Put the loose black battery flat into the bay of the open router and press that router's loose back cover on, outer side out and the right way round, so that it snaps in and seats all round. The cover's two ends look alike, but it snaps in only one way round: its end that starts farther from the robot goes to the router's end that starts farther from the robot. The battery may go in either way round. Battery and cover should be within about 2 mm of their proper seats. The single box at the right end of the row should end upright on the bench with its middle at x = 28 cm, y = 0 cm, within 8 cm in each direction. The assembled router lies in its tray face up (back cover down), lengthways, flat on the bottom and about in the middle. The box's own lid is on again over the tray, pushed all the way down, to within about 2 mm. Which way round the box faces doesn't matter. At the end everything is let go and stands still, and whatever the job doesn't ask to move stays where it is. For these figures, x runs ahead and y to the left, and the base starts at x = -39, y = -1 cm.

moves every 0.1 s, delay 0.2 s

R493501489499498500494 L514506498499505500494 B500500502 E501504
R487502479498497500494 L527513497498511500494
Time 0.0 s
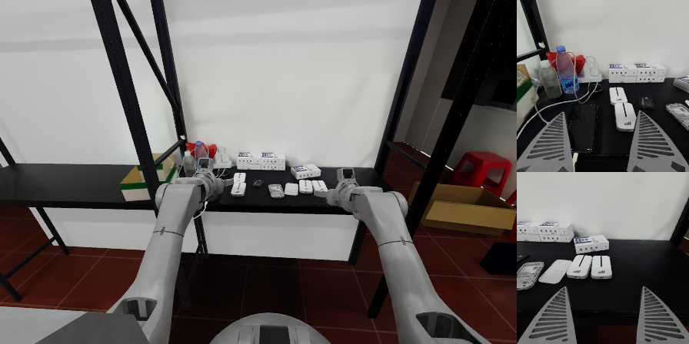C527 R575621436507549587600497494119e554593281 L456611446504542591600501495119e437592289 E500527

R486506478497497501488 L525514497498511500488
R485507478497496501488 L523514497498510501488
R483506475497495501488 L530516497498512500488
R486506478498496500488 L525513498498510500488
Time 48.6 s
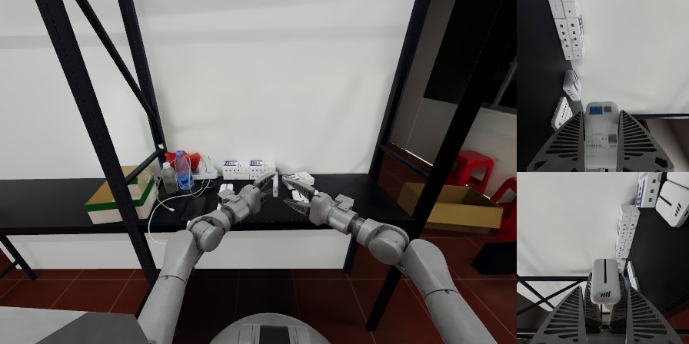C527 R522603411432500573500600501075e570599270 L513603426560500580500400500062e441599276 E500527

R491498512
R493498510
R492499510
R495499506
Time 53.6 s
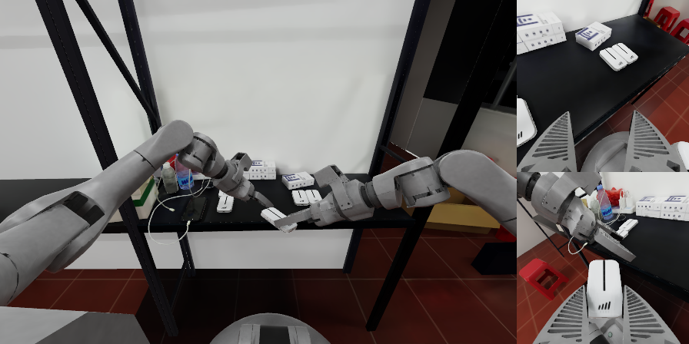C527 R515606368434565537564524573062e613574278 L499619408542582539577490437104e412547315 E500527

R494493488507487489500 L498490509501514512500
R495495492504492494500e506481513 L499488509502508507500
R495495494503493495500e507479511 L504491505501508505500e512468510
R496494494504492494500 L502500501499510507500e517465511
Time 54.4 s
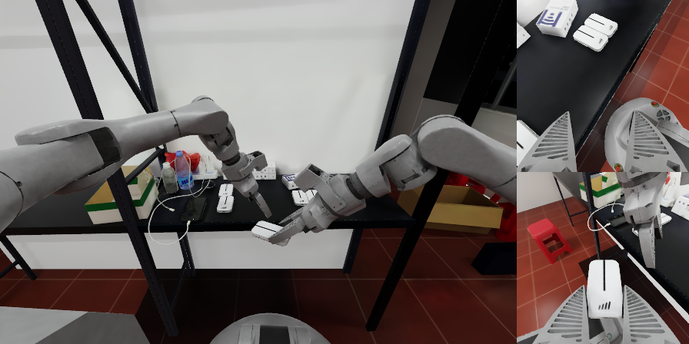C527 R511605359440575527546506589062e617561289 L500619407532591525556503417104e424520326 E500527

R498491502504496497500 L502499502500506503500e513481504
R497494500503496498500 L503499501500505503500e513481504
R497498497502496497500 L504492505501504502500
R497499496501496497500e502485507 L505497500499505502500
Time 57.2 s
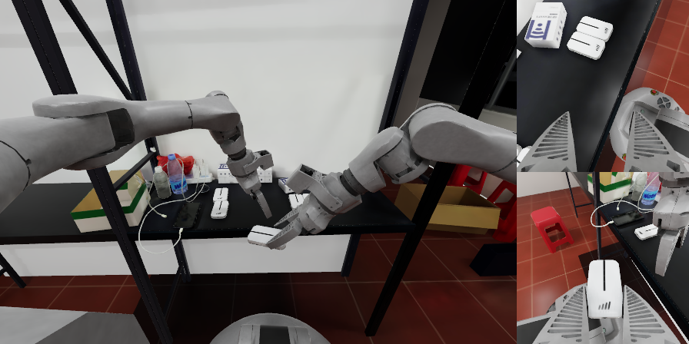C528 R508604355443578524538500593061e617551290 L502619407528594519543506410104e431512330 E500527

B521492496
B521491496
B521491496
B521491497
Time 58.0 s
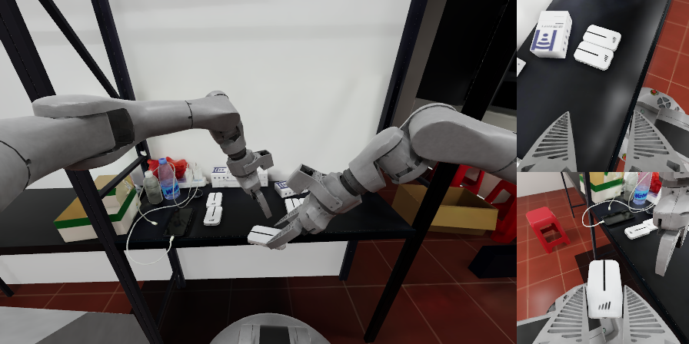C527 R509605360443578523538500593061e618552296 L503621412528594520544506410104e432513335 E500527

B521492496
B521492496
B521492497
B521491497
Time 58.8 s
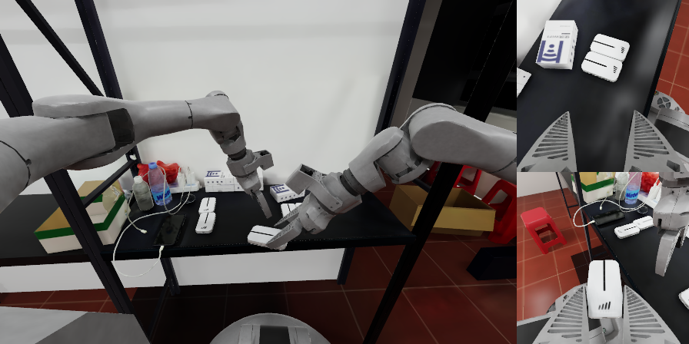C528 R510609357442578522536500593061e620556295 L502624409528594520545506411104e433517330 E500527

B521492497
B521492497
B521491496
B521491496
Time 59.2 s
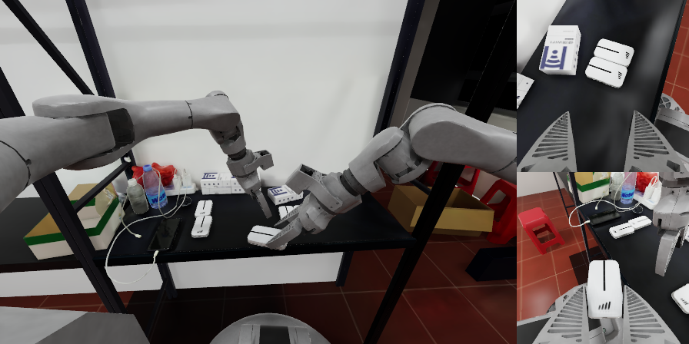C528 R509603357442578523536500593061e619550294 L502618409528594520545506411104e432511331 E500527

B521491496
B521491496
B521491496
B521491497
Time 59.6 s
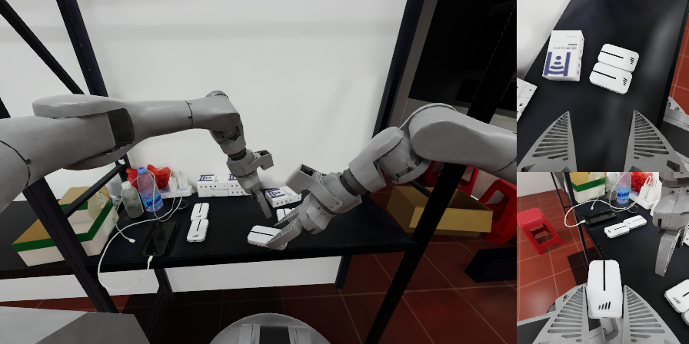C527 R510604357442578523537500593061e620551294 L503620409528594520544506411104e433512331 E500527

B521492497
B521492497
B521492496
B521491496
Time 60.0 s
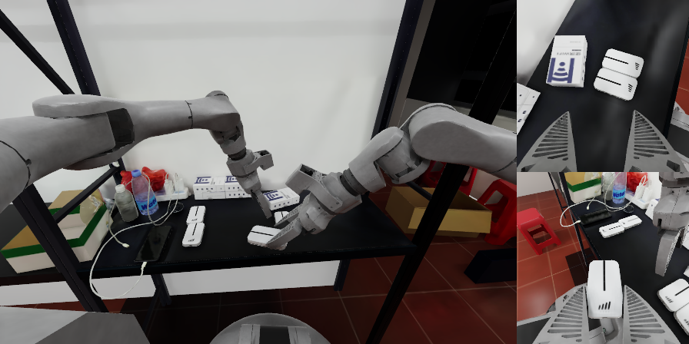C528 R511605355442578523537500593061e621552291 L504621407528594520544506411104e434513329 E500527

B521491496
B521491496
B521491496
B521492496
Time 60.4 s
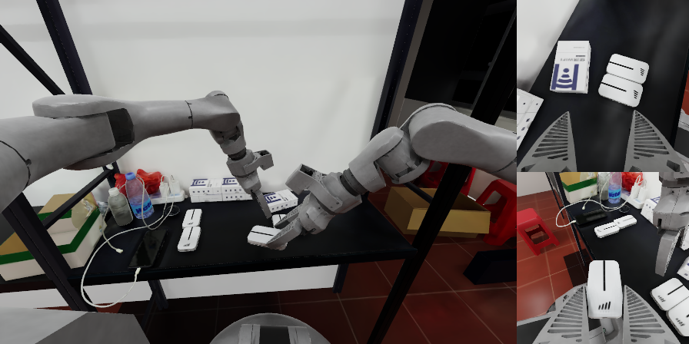C527 R512604355442578523536500593061e622551292 L505619407528594520545506411104e435512328 E500527

B521492496
B521492497
B521491497
B521491496
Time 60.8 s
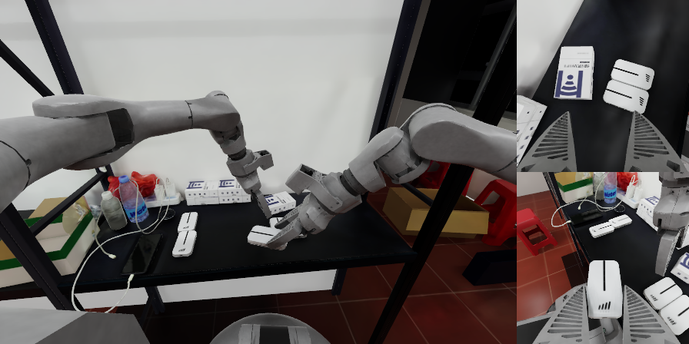C528 R509603354442578523537500593061e618550291 L502619406528594520544506411104e432511328 E500527

B521491496
B521491496
B521492496
B521492496
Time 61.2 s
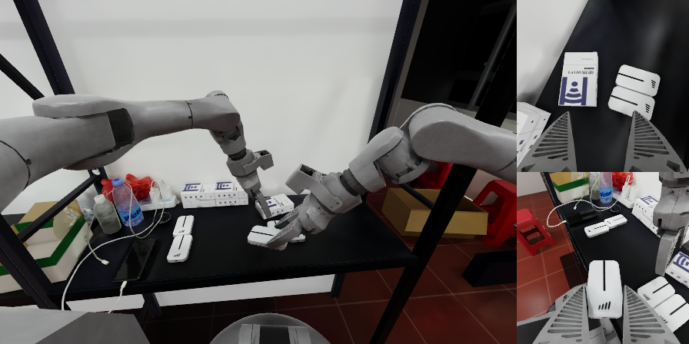C528 R510606355442578523537500593061e619554291 L503622407528594520544506410104e433514329 E500527

B521492497
B521492497
B521491497
B521491496
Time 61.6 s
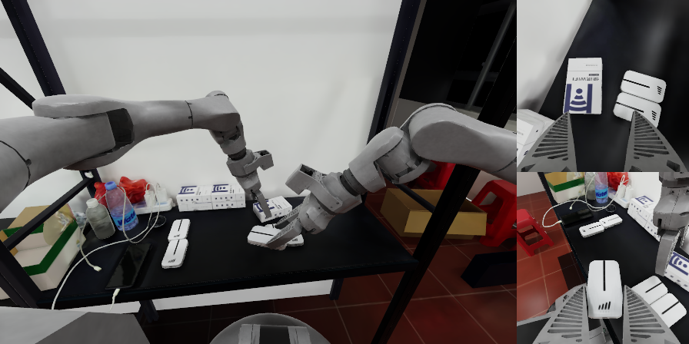C527 R510602356442578523537500593061e620549293 L503618408528594520545506411104e433510330 E500527

B521491496
B521491496
B521492496
B521492496
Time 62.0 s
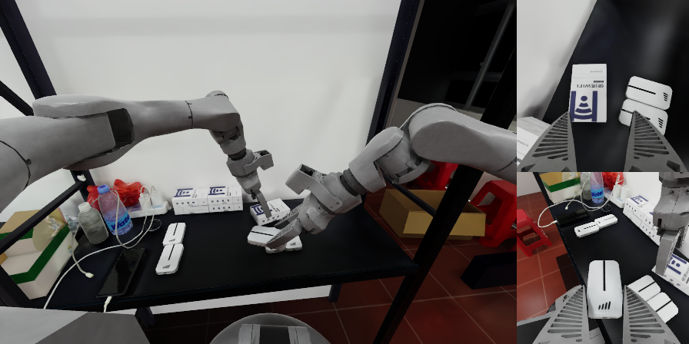C528 R509604356442578523537500593061e619551293 L502619408528594520544506411104e432512331 E500527

B521492496
B521491497
B521491497
B521491496
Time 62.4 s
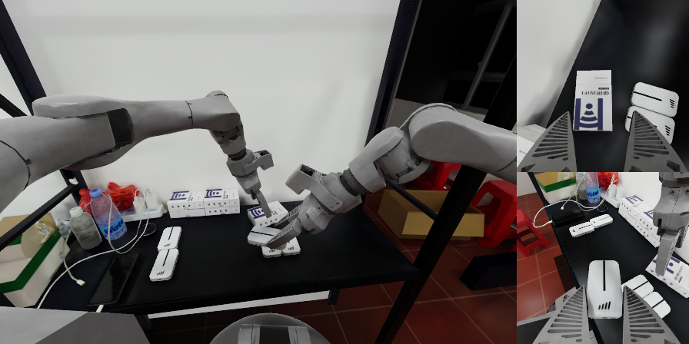C527 R512601355442578522536500593061e622548292 L505616407528594520545506411104e435509329 E500527

B521491496
B521492496
B521492496
B521492496
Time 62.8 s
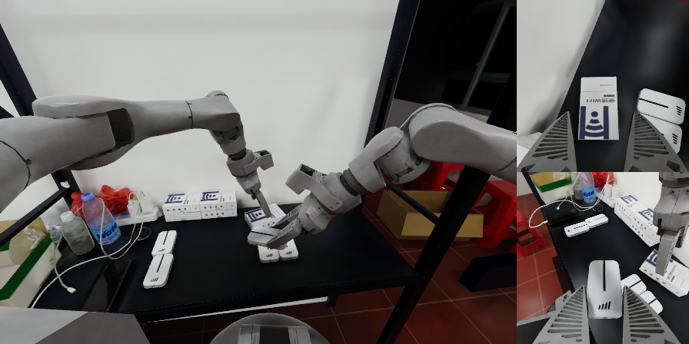C528 R511604356442578522535500594061e622551294 L503619408528594520546506411104e434512329 E500527

B516493497
B512495499
B507496499
hold
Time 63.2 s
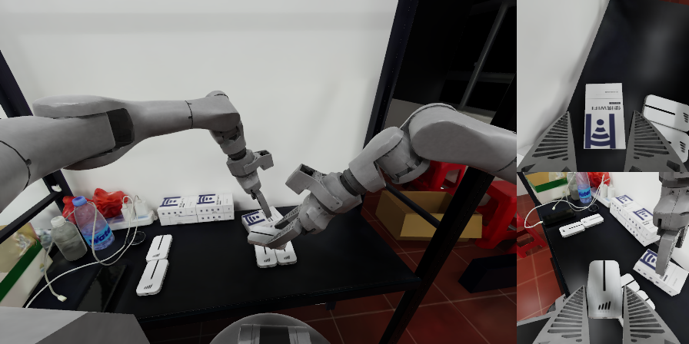C527 R510602357442578523537500593061e620549293 L503617409528594520545506411104e433510330 E500527

hold
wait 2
L502512499
L504522498499501500500
L506524497
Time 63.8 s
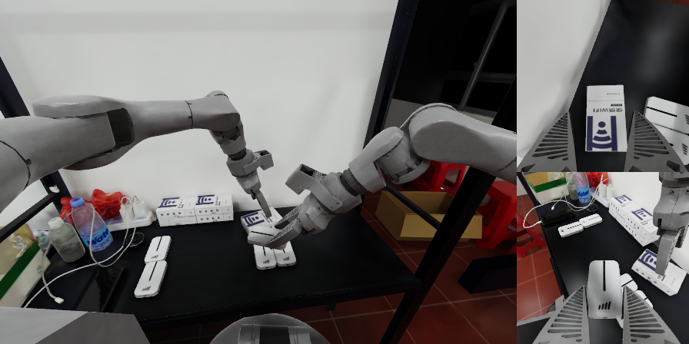C527 R510602356442578523537500593061e620549293 L503618408528594520545506411104e433511330 E500527

L505519498
L502516499
L500514501
L499512501
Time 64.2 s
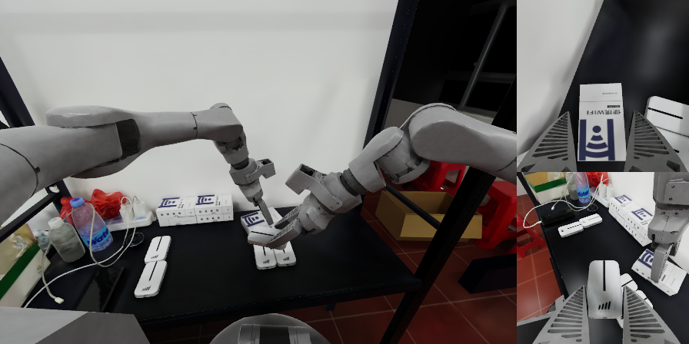C527 R510602356442578523537500593061e620549293 L505626407528594518544505410104e435514331 E500527

L499507501
L499506501
L499507502
L499509501
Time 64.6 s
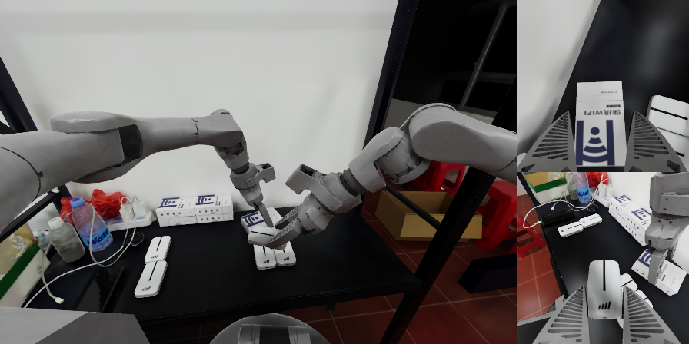C527 R510602356442578523537500593061e620549293 L505629407528594518544505410104e435516331 E500527

L499509501
L499508501
L499505502
L499503502
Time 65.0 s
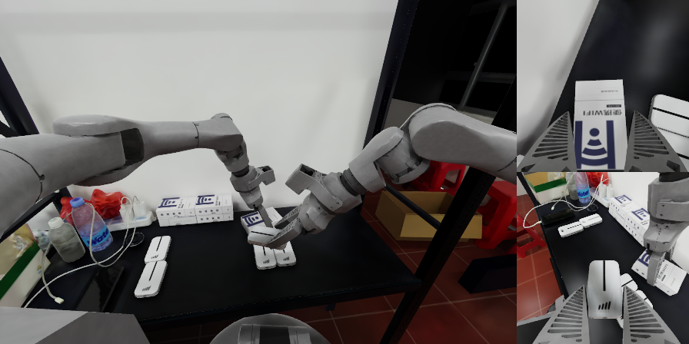C527 R510602356442578523537500593061e620549293 L504632406528594518544504410104e436517331 E500527

hold
hold
hold
hold
hold
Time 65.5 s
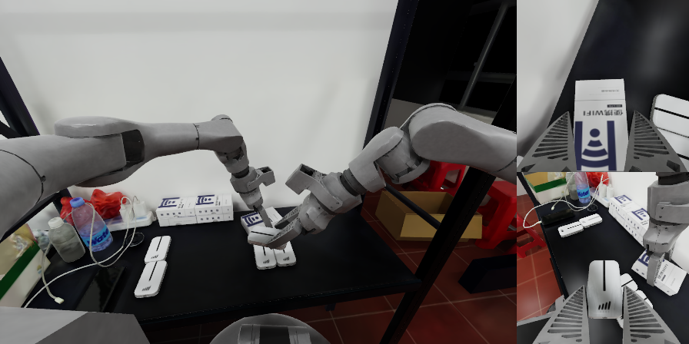C527 R510602356442578523537500593061e620549293 L504632407528594519544505410104e436518331 E500527

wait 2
L500500500501500500495
L500500500500500500495
L501499499499500499494
L501499500500500500494
L501499500501500500494
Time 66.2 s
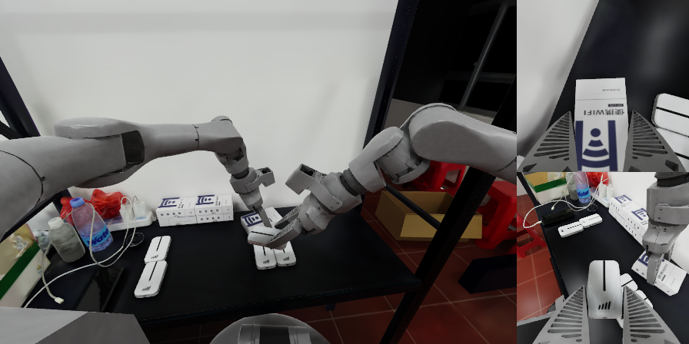C527 R510602356442578523537500593061e620549293 L504633407528594519544505410097e436518331 E500527

L500499500500500500494
L500500499499500500495
L500500499500500500495
L495496496500501500507
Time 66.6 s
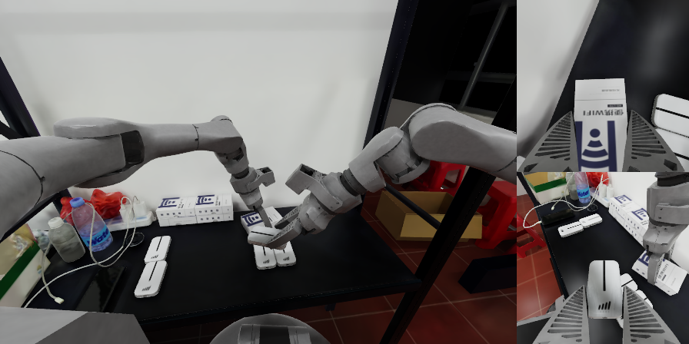C527 R510602356442578523537500593061e620549293 L504633407528594519544505410094e435518331 E500527

L489494493499502500500
L480495489499503500500
L474497487500504500500
L471499487501504500500
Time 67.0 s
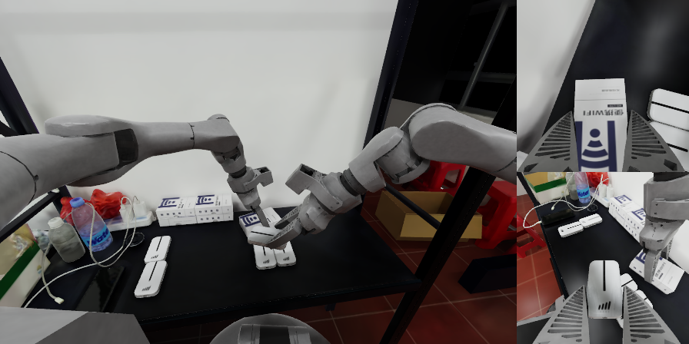C527 R510602356442578523537500593061e620549293 L499631403529594517540504409094e429517329 E500527

L470499487501505500500
L470499487500505500500
L471498488500505500500
L472498487501505500500
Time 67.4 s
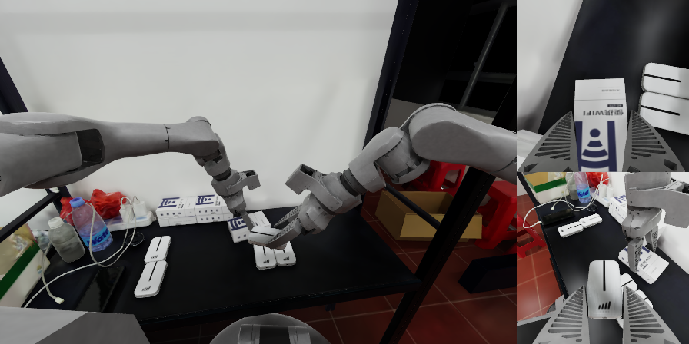C527 R510602356442578523537500593061e620549293 L489631398530594515535504406094e419515325 E500527

L472498485501506500494
L474498481500507500495
L477499478499507500494
L487501485499504500494
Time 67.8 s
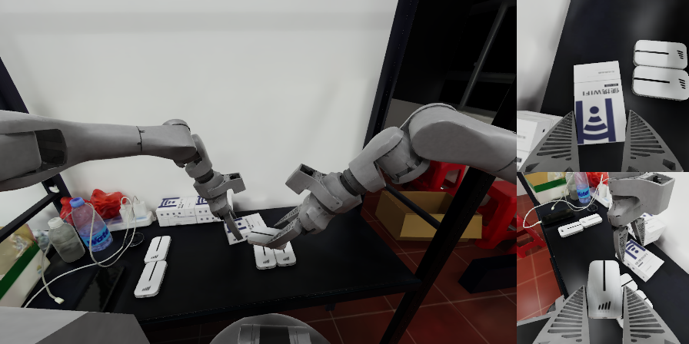C527 R510602356442578523537500593061e620549293 L476630392531594514525506403088e409513319 E500527

L493501484499504500495
L494502479499506500495
L494502479499506500507e487503488
L496502487e492504492
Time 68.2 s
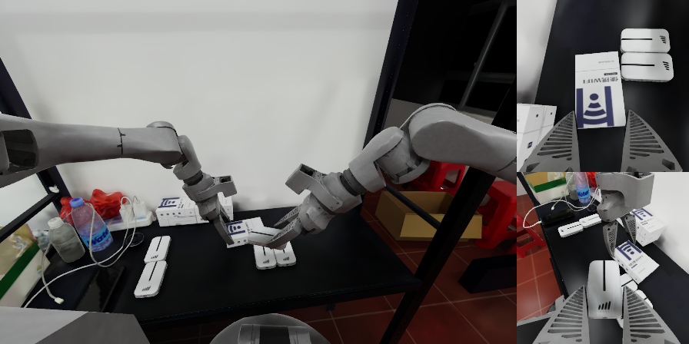C527 R510602356442578523537500593061e620549293 L473630387532594511519505402087e404512316 E500527

L498503489499502500500
L499502488500502500500
L499502487500503500500
L498502490
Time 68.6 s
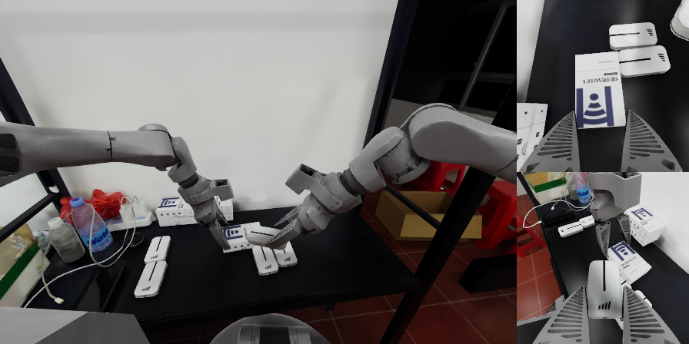C527 R510602356442578523537500593061e620549293 L472630382532594510515505401087e401512313 E500527

L498502491499502500500
L498502491
L499502490499502501500
L499502491499503501500
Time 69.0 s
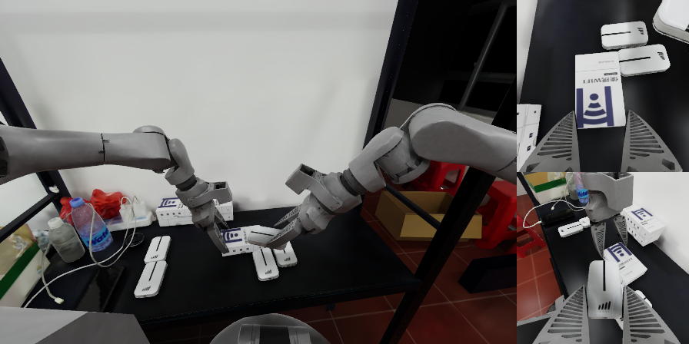C527 R510602356442578523537500593061e620549293 L472630380533594509512505401087e399512311 E500527

L499502494
L499502496
L499502496
L499502496
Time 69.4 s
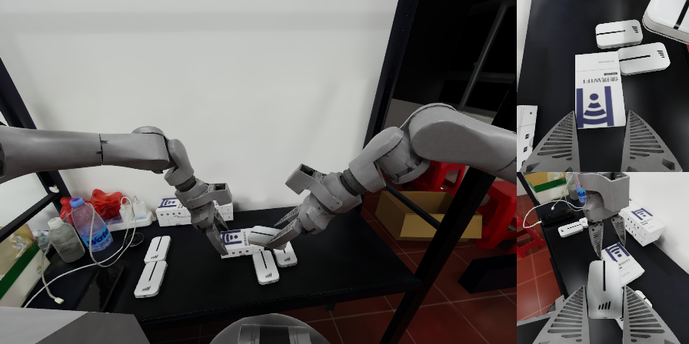C527 R510602356442578523537500593061e620549293 L472630378532594508510505401087e399512311 E500527

L499502497
L499502497
L499502497
L499501498
L499501498499500500518
L499502498499500500518
L500501499500500500510
hold
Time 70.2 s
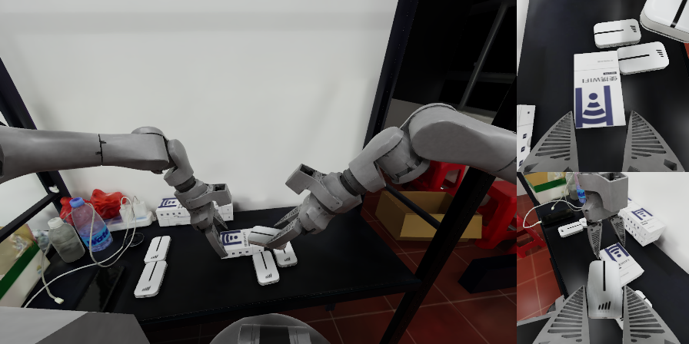C527 R510602356442578523537500593061e620549293 L471631377532594508510505401102e399512311 E500527

hold
hold
L510501504500499500500
L520501506500498500500
L518500504
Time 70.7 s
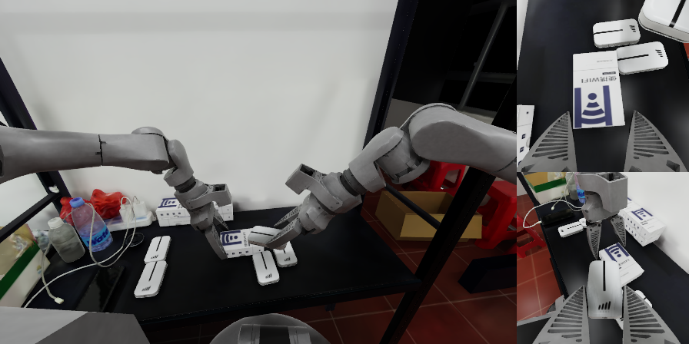C527 R510602356442578523537500593061e620549293 L473631378532594508510505401103e400512311 E500527

L515500503500499499500
L515500504
L515500503500499500500
L513500502
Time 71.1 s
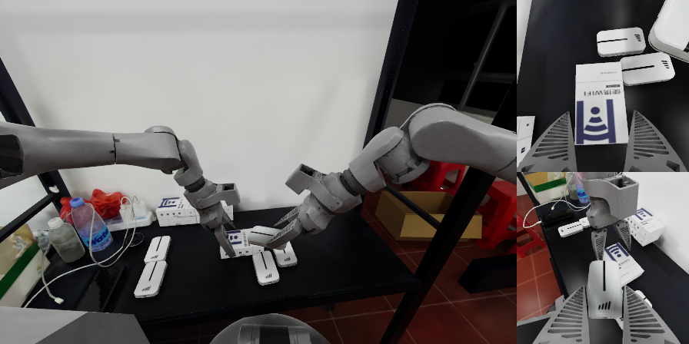C527 R510602356442578523537500593061e620549293 L479631379533594509512505401103e403513315 E500527

L508499501
L506500501
L507501502500499499500
L508502501
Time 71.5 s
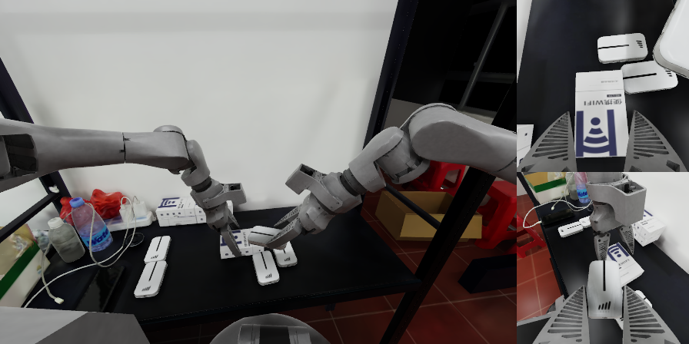C527 R510602356442578523537500593061e620549293 L482631380532594509512505401103e405513317 E500527

L508502501
L508501501500499500500
L507500501
L504500500
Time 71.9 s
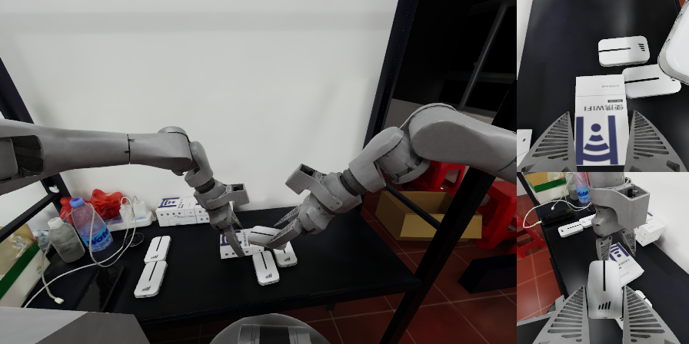C527 R510602356442578523537500593061e620549293 L485632381532594510514506401103e406514318 E500527

L503500500
hold
L502499500
L502498500
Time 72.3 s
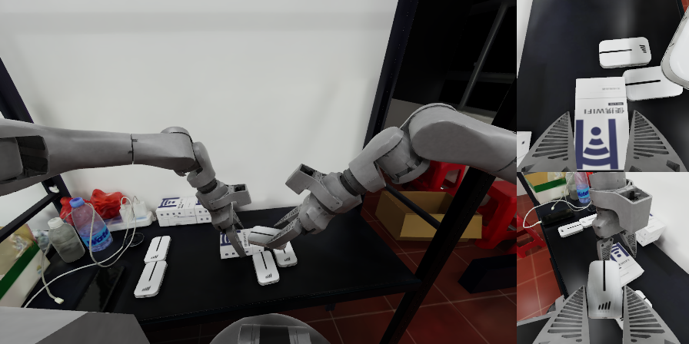C527 R510602356442578523537500593061e620549293 L486633380532594510514505401103e407514318 E500527

L502498500
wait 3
L500500500500500500495
L500500500500500500495
L500500500500500500494
L500500500500500500494
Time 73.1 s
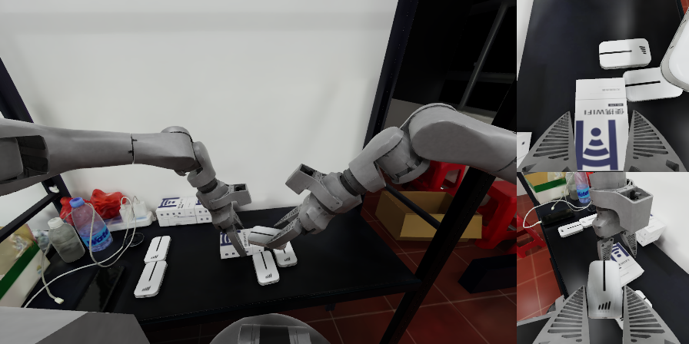C527 R510602356442578523537500593061e620549293 L486632381532594510514505401097e407514318 E500527

L500500500500500500494
L500500500500500500494
L500500500500500500495
L500500500500500500495
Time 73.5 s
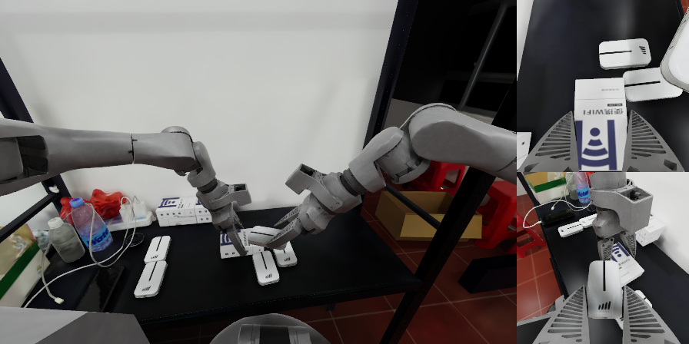C527 R510602356442578523537500593061e620549293 L486632380532594510514505401093e407514318 E500527

L500497501500500500507
L500494501
L500495501
L500497500
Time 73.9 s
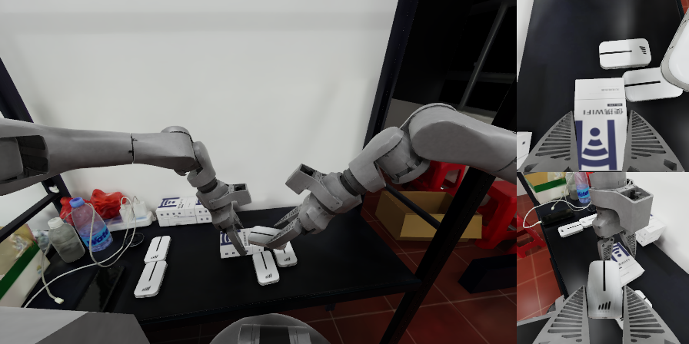C527 R510602356442578523537500593061e620549293 L486632381532594510514506401093e407514318 E500527

hold
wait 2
L492500498500501501500
L484500497
L480500497500501501500
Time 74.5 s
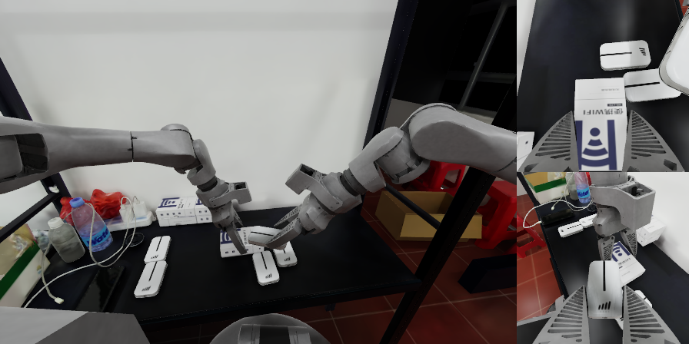C527 R510602356442578523537500593061e620549293 L485631380532594509514505401093e406513317 E500527

L480500497500501501500
L482500497
L484500497501501501500
L487500498
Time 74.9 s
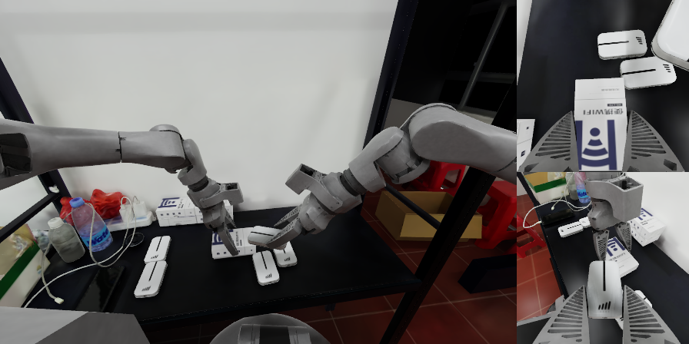C527 R510602356442578523537500593061e620549293 L478631379531595509513505401093e403513315 E500527

L492500499
L493501499
L493501499500501500500
L492501499
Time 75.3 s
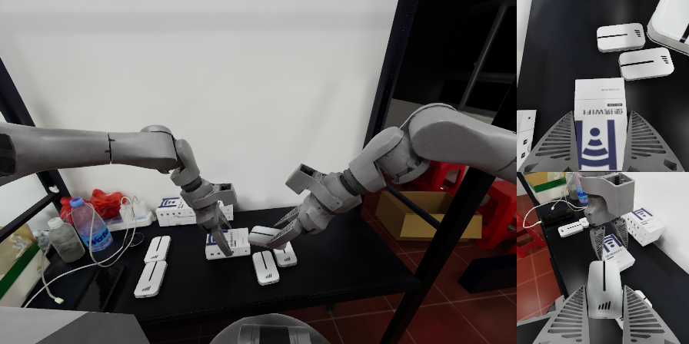C527 R510602356442578523537500593061e620549293 L474631378531595509512505401093e400512312 E500527

L491501499
L491501499
L493501499500501501500
L496501500
